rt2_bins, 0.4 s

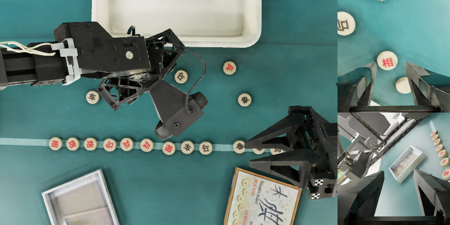R -28 -127 140, -9 100 -1, 71 6 -71, 32. L 101 52 27, 1 -1 -100, -65 76 -1, 31. Camera -10 2 863, 5 1 -100, 2 -100 -1

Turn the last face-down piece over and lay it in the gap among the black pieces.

0 128 128 128 128 128 128 123 140 151 132 127 127 20 124
